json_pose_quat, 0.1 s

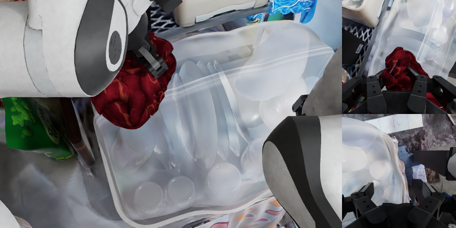R 326 -232 304, -2 -1 -100, -100 -1 2, 85. L 494 12 393, 16 -24 -96, -85 -53 0, 32. Camera 131 7 983, 40 -4 -92, -10 -99 0
{"right": {"position": [0.326, -0.232, 0.304], "rotation": [0.011, 0.711, -0.703, -0.006], "gripper": 0.085}, "left": {"position": [0.494, 0.012, 0.393], "rotation": [0.070, 0.866, -0.477, 0.129], "gripper": 0.032}}

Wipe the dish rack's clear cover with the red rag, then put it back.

{"left": {"position": [0.499, -0.009, 0.394], "rotation": [0.069, 0.866, -0.478, 0.128], "gripper": 0.000}}
